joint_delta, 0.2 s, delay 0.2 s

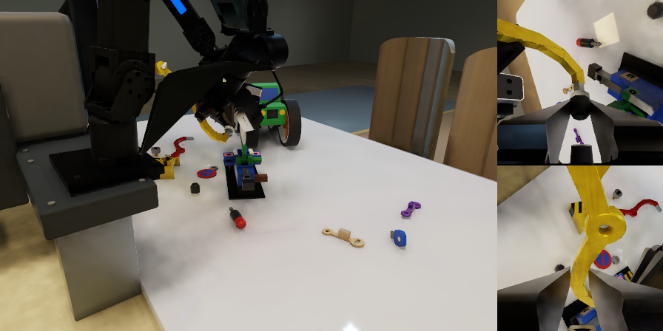R joints 9 95 41 -32 -42 64, 226 -98 201, -8 69 -72, 84 44 33, 17. L joints -29 127 75 -18 49 -15, 306 -77 159, -22 -75 -62, 26 57 -78, 21. Camera -146 -737 383, 56 74 -37, 79 -61 0

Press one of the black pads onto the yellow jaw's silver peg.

R498499500504487498483 L504506515467499514488
